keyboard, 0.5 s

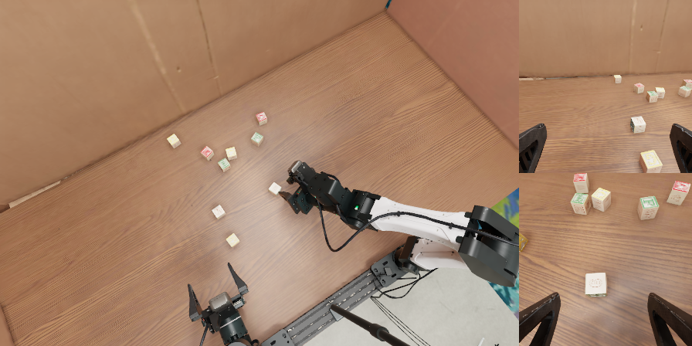R 91 857 233, -61 66 44, 63 8 77, 73. L -116 775 -20, -46 9 88, 89 2 46, 98. Camera 958, 0 95 30, 100 0 0

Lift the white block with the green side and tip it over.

R> a23 f23 w3 k1 q1 l5 x1
